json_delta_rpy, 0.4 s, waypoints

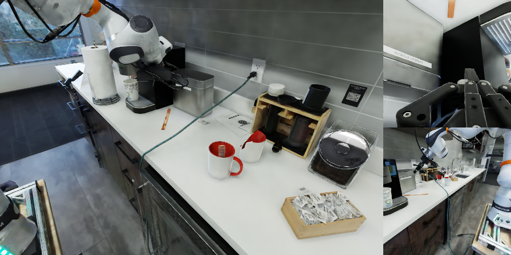R 679 233 230, 43 52 -73, -77 63 -1, 0. Camera 226 -571 527, 53 65 -54, 78 -63 1

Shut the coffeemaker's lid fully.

{"arm": {"position": {"x": 61.1, "y": 98.8, "z": 139.2}, "rotation": {"roll": 8.0, "pitch": -5.0, "yaw": 5.5}}}
